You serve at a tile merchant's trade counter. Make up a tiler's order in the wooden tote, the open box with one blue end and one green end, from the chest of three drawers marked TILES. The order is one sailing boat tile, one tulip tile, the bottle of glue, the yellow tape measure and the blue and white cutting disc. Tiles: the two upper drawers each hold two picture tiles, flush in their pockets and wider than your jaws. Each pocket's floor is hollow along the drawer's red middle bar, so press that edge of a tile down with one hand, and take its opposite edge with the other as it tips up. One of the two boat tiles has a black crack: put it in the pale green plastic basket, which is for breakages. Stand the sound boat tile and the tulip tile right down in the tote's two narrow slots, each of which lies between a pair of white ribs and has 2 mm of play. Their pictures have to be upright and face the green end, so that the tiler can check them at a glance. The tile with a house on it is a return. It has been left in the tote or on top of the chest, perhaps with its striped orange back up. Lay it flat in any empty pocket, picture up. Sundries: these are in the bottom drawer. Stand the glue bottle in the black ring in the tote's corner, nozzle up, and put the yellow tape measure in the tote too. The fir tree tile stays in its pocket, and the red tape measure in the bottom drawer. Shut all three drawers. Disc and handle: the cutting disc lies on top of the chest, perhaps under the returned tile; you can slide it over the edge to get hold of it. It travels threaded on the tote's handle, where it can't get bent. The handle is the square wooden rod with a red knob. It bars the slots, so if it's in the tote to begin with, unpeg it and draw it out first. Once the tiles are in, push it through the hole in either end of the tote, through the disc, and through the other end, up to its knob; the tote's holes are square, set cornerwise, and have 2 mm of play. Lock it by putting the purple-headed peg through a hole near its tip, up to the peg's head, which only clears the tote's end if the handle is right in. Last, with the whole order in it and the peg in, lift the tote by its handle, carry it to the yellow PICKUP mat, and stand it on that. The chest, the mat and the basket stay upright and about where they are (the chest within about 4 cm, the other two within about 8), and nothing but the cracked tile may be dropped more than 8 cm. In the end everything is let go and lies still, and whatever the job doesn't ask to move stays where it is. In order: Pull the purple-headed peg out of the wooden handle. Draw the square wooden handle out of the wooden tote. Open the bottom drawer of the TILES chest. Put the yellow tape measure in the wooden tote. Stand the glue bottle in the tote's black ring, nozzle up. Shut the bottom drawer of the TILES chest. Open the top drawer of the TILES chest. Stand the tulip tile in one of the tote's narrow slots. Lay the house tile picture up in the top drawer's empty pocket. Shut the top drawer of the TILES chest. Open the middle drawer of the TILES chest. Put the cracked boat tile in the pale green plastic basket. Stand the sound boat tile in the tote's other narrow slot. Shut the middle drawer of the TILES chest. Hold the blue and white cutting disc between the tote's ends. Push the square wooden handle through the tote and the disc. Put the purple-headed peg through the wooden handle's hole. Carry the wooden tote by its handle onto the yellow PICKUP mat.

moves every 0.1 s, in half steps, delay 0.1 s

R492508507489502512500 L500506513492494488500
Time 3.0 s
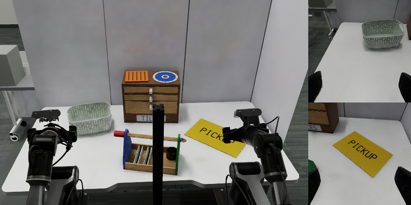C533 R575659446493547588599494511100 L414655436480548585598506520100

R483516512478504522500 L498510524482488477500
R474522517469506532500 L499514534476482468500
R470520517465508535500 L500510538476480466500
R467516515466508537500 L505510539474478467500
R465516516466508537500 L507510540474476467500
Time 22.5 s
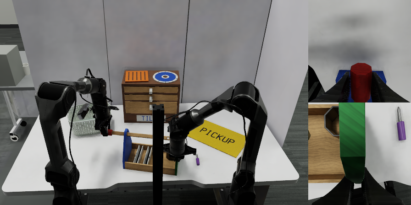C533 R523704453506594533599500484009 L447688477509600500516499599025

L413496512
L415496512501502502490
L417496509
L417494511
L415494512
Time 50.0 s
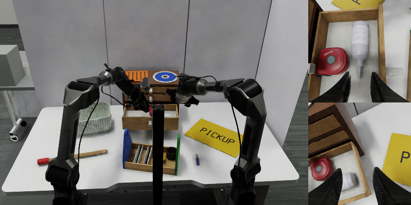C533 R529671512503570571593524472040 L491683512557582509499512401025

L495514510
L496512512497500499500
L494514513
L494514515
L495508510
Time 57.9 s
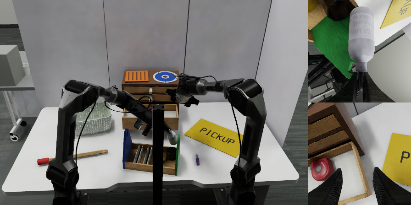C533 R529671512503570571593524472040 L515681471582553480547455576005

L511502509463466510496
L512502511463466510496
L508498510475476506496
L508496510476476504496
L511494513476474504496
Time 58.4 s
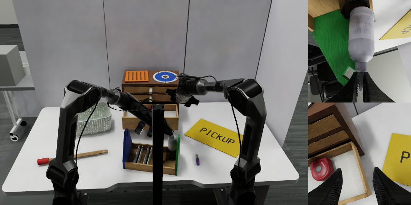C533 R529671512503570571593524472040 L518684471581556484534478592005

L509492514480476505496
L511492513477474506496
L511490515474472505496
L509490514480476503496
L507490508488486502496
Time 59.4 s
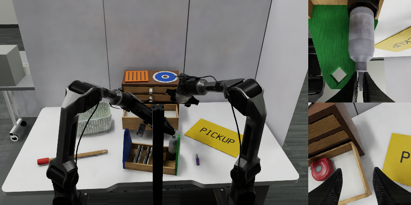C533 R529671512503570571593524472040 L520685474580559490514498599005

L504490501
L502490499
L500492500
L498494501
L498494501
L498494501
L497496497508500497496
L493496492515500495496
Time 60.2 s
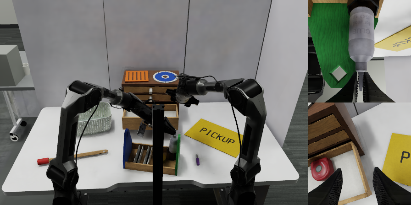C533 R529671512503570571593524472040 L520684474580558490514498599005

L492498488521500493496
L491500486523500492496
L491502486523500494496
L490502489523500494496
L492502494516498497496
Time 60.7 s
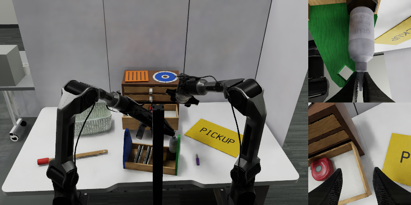C533 R529671512503570571593524472040 L519684471583555496515485598005

L495502497510498499496
L496508501
L496514501
L496518501
L496524501
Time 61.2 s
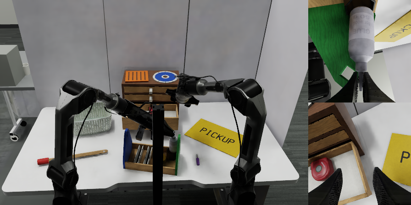C533 R529671512503570571593524472040 L519684470584554499515479597005

L496522501
L496520501
L494518494
L494518487
L494518487
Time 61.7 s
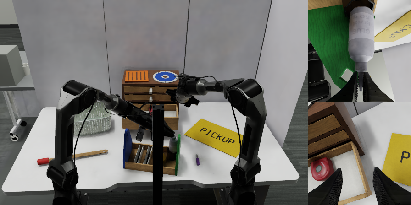C533 R529671512503570571593524472040 L519685470584554499514478597005

L493514492
L494514494
L495518497495500504496
L496522501491500505496
L497524503489500506496
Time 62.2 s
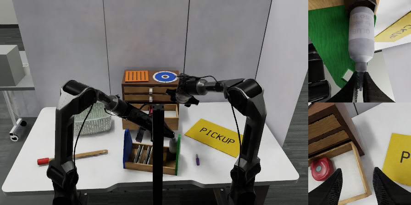C533 R529671512503570571593524472040 L519685470585553500514479597005

L497528505487502504496
L497532505487502506496
L496536506487502506496
L495542504488502508496
L495546504488502508496
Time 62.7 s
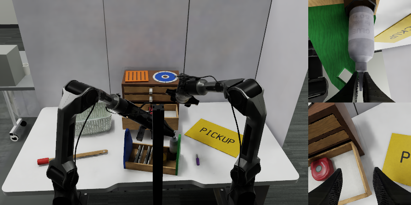C533 R529671512503570571593524472040 L519685472585552497513485598005

L495550504488500508496
L500500500500500500496
L500500500500500500496
L500506500
L499506498
L496504495505500503496
L492502490510500505496
L489502487513500508496
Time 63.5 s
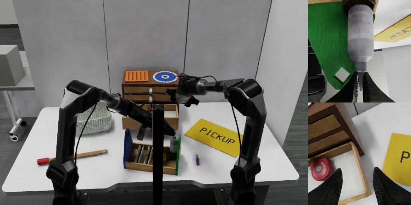C533 R529671512503570571593524472040 L520685472585552495514487598005

L487502486515500508496
L488504489513500506496
L490506495508500506496
L491506499504498505496
L492506501
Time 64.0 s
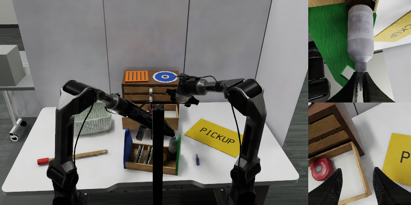C533 R529671512503570571593524472040 L519684470584554498514481597005

L492508501
L491510499
L493508498
L496504499
hold
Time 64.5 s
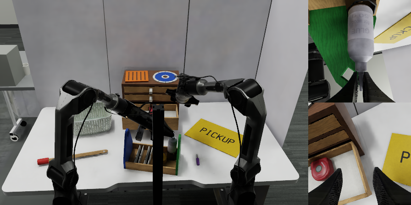C533 R529671512503570571593524472040 L518684470583555499514480597005

hold
hold
hold
L500498500502502493496
L498496501504502486496
L500496500502502487496
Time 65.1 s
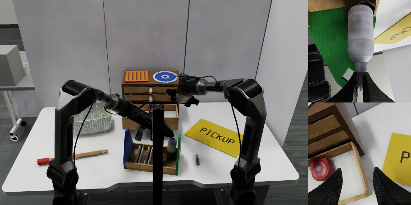C533 R529671512503570571593524472040 L518684470584555499515479597005

L501494502499500490496
L503502501
L502510499
L502516499
L502520499
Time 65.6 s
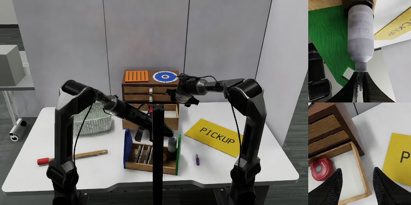C533 R529671512503570571593524472040 L518684470586552500514476596005

L502516499
L503510501
L501508496
L501506489
L501506489
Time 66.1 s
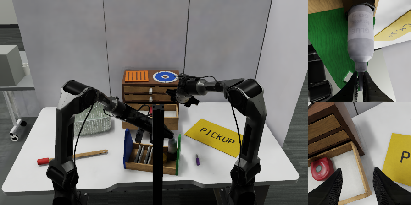C533 R529671512503570571593524472040 L518686470586551500514476596005

L501506491
L500504494
L501508497492500501496
L503512501487500500496
L503514503485500501496
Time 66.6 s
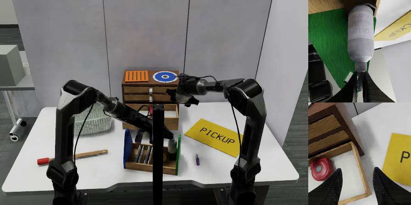C533 R529671512503570571593524472040 L518686470586551500514476596005

L502518506485500501496
L502520506485502501496
L502520506485502501496
L502520506485502501496
L504520505485502501496
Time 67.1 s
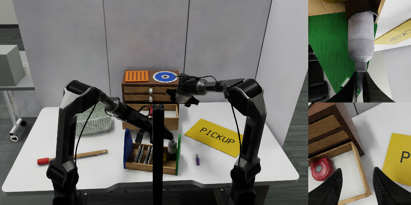C533 R529671512503570571593524472040 L518689471586552497513483598005

L504520505485502501496
L503514503489502499496
L503514503489502499496
L504516505489502499496
L502520506487500500496
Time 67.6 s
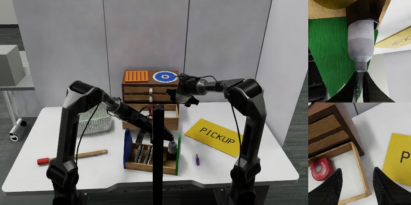C533 R529671512503570571593524472040 L518692472585552494514488598005

L501516504489500499496
L501514504491502499496
L502516506489502499496
L504518507489502499496
L504516505489500499496
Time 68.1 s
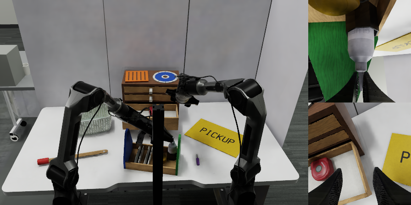C533 R529671512503570571593524472040 L518694474585553492514493599005

L501514502494500500496
L500514500
L500514500
L500514500
L500514500
L500514500
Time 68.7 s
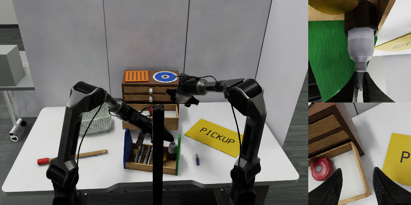C533 R529671512503570571593524472040 L519694474585552491514494599005

L499512498
L499512498
L499512498
R500486494500494506500 L499512498496500501514
R501470489498490511500 L499512498496500501512
R499450485498484518500 L497512497499500503508
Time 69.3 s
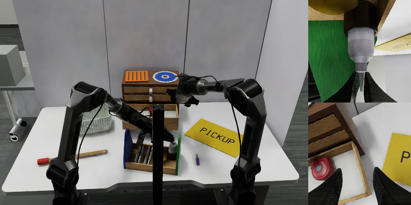C533 R529670512501571571593525473040 L519695474585551490514496599011

R499434484498480524500 L499498498
R495414480501476529500 L490466501
R492396477505474532500 L479438501
R491390473507474533485 L477428501504502501500
R493394473509476533485 L481432500506504500500
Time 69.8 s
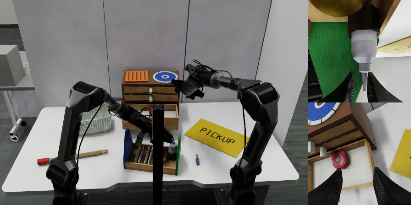C533 R529657508480571567590540485036 L517693474584553490514496599015

R494406477508478529493 L487444498508506499500
R495408474510478528500 L492454496517508501500
R497406472510478528500 L499460496524512502500
R499416471508480525500 L501466497524512502500
R497442480506488517500 L503474497534516506524
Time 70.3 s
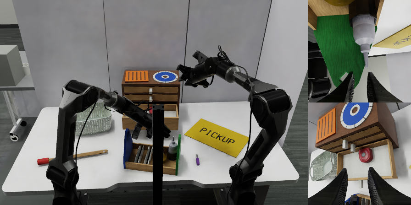C533 R529640504457562565582558499026 L515686473582556490519490598015

R498468488505494509500 L506476498541518507524
R500484494 L505478503547520509512
R503488497 L504480505549520509500
R503488495 L502482512551518508500
R503488497 L499484515553518507500
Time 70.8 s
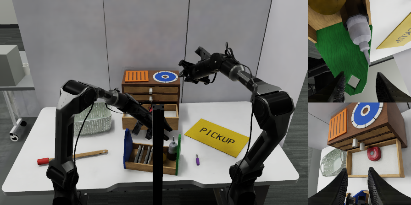C533 R528635502451559564579562503026 L515685471577564494533469589039

R501490497 L496490518552516510500
R499496498 L492496520553516512500
L489500525553514512500
L489502529553512512500
L488504532551510514500
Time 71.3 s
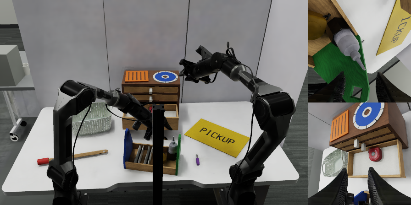C533 R528634502451558565578562504026 L514687474571570507546446571039

L486506534551508514500
L484508533552506516500
L482510534553506518500
L482508534549502521500
L481506532548502522500
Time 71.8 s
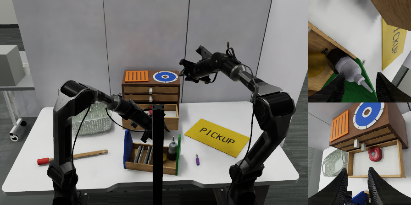C533 R528634502451558565578562504026 L511692479563573526558433547039

L482502529546500524500
L483502525547502526500
L487496523546502524500
L490492520547504526500
L492488520547502526500
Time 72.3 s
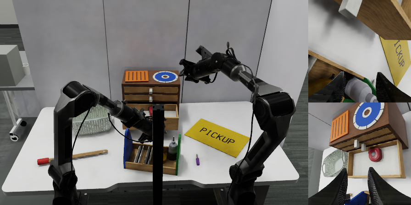C533 R528634502451558565578562504026 L508695483551572547570434526039

L493486517545500527500
L491484516543498528500
L488484515542498530500
L482484515539496533500
L477486514537496536500
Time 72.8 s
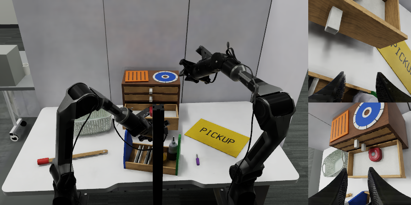C533 R528634502451558565578562504026 L507694485539564566583444505039

L474486515534494537500
L472486516534494537500
L468484519532492540500
L468482524532492540500
L467482528531490540500
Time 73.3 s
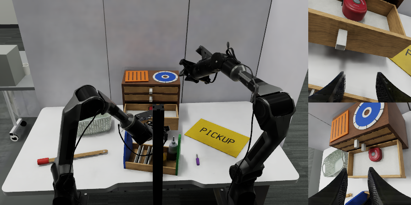C533 R528634502451558565578562504026 L502694487521556580595469497039

L468480530530490538500
L471482533527492535500
L472482537525492531500
L481488544518494521500
L486492553515494514500
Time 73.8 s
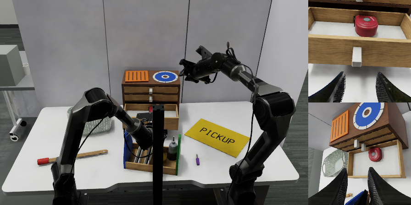C533 R528634502451558565578562504026 L496694492505545589600495497039

L495496565511496507500
L499496572510498503500
L503492583506500500500
L505492589
L506490574
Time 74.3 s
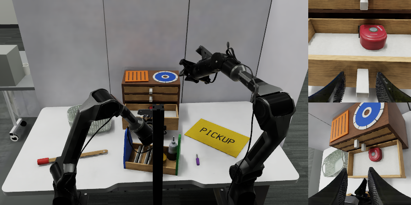C533 R528634502451558565578562504026 L494695504500542591600500500039

L505488578
L504486585
L504486585
L502486586
L502484582
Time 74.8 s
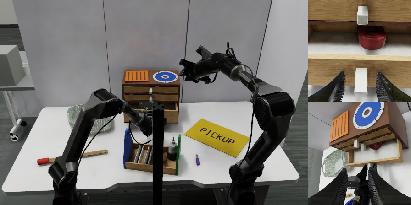C533 R528634502451558565578562504026 L495696519501542591600500500039

L502484575
L502486554
L501486546
L501486542
L500484542
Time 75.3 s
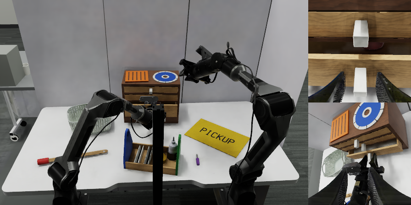C533 R528634502451558565578562504026 L495696530501542591600500499039

L500484536
L500484530
L499484528
L499484528
L500484530
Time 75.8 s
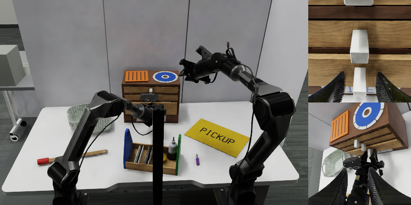C533 R528634502451558565578562504026 L495696535501542591600501498039

L499484528
L499484522
L499484517
L499484517
L499484515
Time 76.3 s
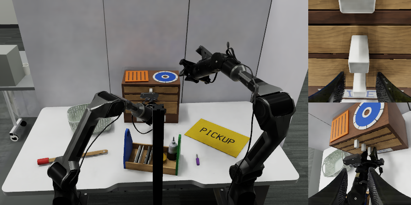C533 R528634502451558565578562504026 L495696537501542591600501499039

L499484517
L499484517
L499484517
L499484517
L499484517
R500500500 L499484517
L498478488
R500500500 L499472460
L497464446505504496500
L504448442509508495500
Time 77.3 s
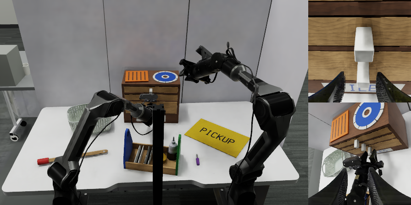C533 R528634502451558565578562504026 L494697533501544590600501498039

L511436456513518489500
L514432468514526485500
L525434475509534478500
L533440478504538475500
L542450481496540476500
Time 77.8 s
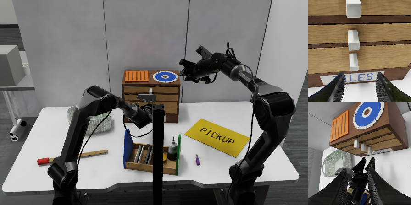C533 R528634502451558565578562504026 L498689523519540590598495482039

L545456483492540475500
L539462489481534481500
L532466494473530484500
L520454502468524492500
L511438509465518495500
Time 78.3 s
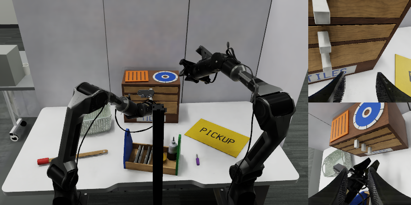C533 R528634502451558565578562504026 L505685520545548576589478461039

L500422506468510500500
L492432503479502501500
L481428500481496506500
L470430504488486515500
L458426508491476518500
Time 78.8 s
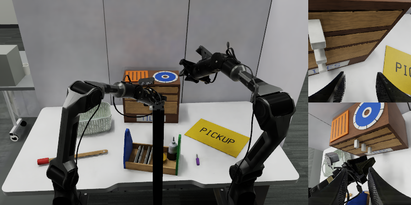C533 R528634502451558565578562504026 L505677520547564561588471463039

L451434517501466521500
L454446520508464523500
L464458525516462522500
L470468531518462523500
L481484538520466521500
